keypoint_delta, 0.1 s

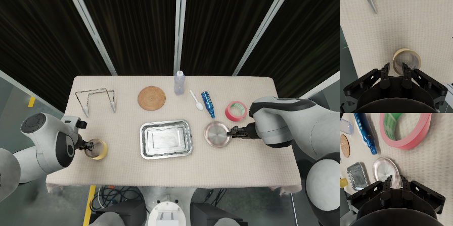R 316 830 235, -49 86 9, 85 50 -15, 25. L -387 790 161, 1 100 -2, 99 -1 -10, 39. Camera 858, 0 92 39, 100 0 0

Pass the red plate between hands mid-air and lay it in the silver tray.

R498505498506505497493497499 L513451508519496503509504503
